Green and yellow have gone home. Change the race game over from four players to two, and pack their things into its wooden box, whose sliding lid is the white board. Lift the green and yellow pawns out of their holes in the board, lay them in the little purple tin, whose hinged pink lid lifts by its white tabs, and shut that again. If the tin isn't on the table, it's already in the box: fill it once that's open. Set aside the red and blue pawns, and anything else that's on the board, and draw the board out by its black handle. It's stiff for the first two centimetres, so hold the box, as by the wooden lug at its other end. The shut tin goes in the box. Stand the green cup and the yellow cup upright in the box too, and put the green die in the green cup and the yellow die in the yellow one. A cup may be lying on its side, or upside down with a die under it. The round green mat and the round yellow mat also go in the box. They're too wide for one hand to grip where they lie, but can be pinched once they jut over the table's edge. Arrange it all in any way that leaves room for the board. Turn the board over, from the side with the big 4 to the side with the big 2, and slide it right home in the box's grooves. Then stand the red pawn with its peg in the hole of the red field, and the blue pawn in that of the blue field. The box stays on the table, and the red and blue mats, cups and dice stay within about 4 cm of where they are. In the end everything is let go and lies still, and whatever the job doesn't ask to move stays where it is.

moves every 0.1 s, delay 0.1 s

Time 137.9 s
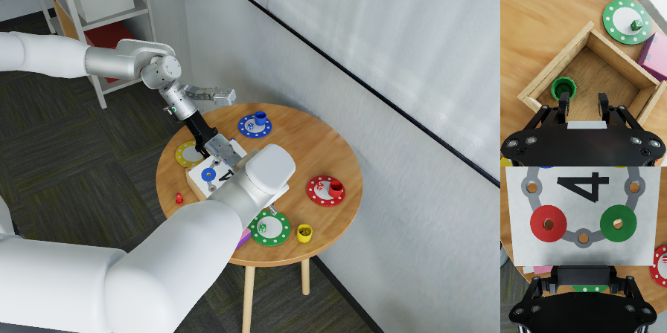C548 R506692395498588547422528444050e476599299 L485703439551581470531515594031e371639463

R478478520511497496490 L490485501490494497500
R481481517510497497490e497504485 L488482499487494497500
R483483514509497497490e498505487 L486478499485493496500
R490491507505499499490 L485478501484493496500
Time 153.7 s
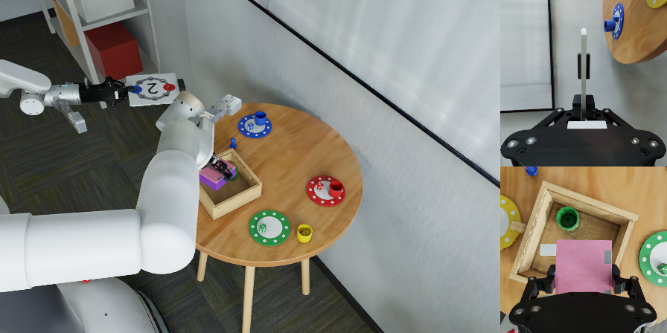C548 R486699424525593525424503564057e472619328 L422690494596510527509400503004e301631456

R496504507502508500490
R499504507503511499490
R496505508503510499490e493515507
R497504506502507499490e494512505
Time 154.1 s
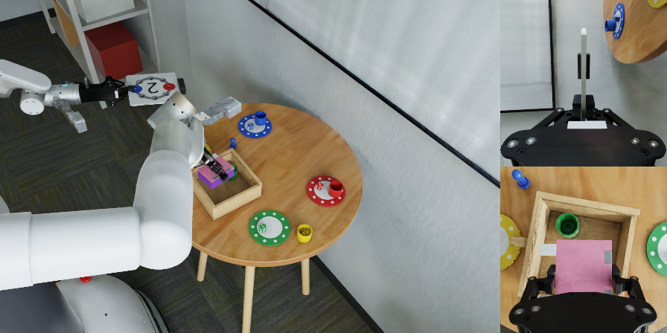C548 R485701426530592524434502575057e470623332 L422690494596509527509400503004e301631456

R497504505502506500490
R499504505502507500490
R499504505502508499490
R498503505502507499490
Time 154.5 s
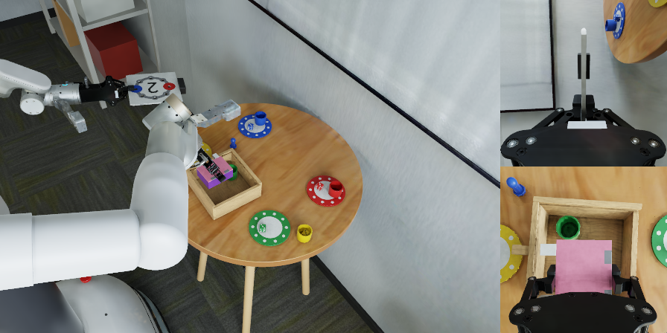C548 R484704428534591523442501582057e468626333 L422690494596509527509400503004e301631456

R498501504501503500490
hold
R502498501
R501498501
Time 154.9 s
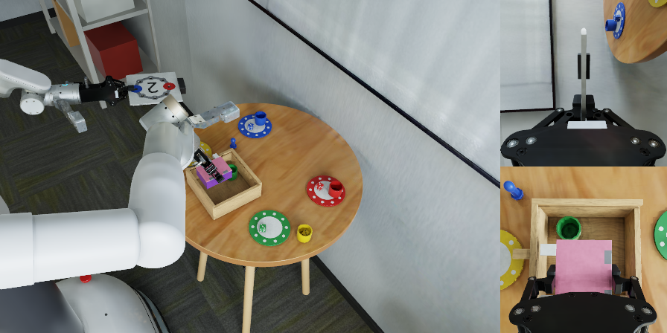C548 R483705429535591523446500584057e467628335 L422690494596509527509400503004e301631456

R501498501
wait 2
R501510501
R502520501
R500526498
R499523498
R499519499
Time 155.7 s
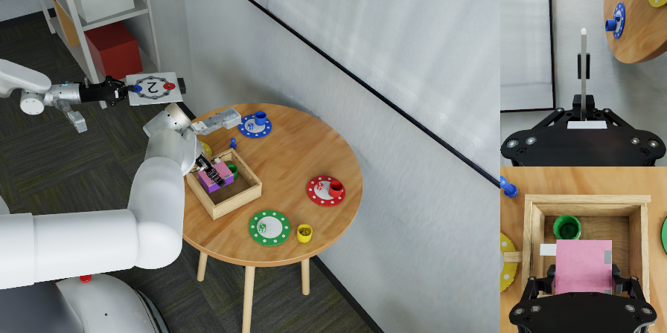C548 R484711429535591523446500584057e465630336 L422690494596509527509400503004e301631456

R499516499
R499510498
R499508499
R500508500
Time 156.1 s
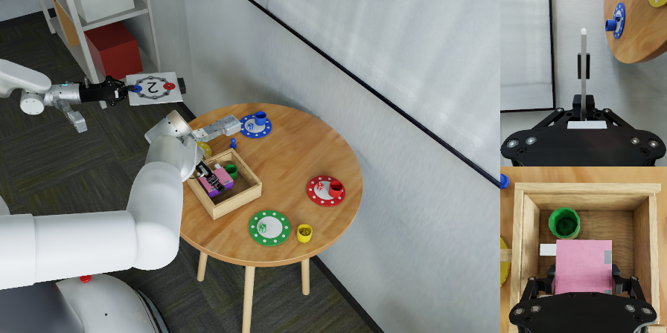C548 R484716429535591523446500584057e464632337 L422690494596509527509400503004e301631456

R499510499
R499510499
R499509499
R499508499
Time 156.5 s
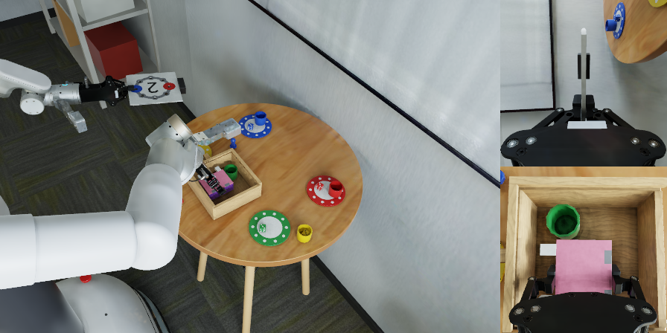C548 R484719429535591523446500584057e463633337 L422690494596509527509400503004e301631456

R499505499500500500514
R499503499500500500507
hold
hold
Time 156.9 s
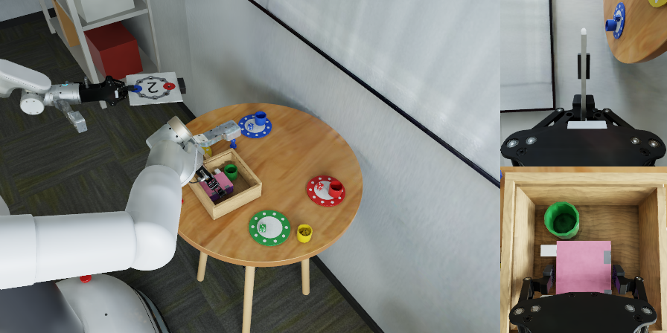C548 R484720429535591523446500584064e463634337 L422690494596509527509400503004e301631456

hold
hold
hold
hold
